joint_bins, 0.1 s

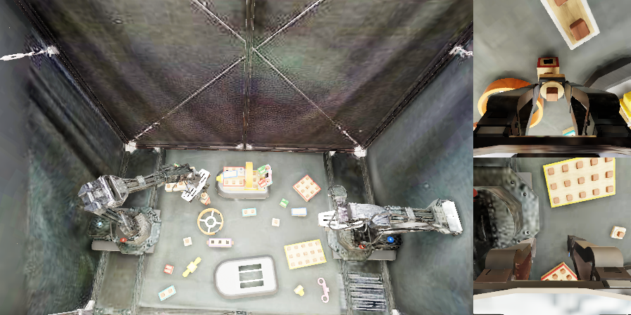R joints -2 -45 45 0 89 88, 2 -335 198, 0 0 -100, -1 100 0, 40. L joints 36 -1 36 -12 49 -107, 156 184 70, -7 -17 -98, 86 -52 2, 31. Camera -219 19 1228, 44 2 -90, 3 -100 0

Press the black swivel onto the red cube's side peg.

128 128 128 128 128 128 195 127 128 128 128 128 128 0
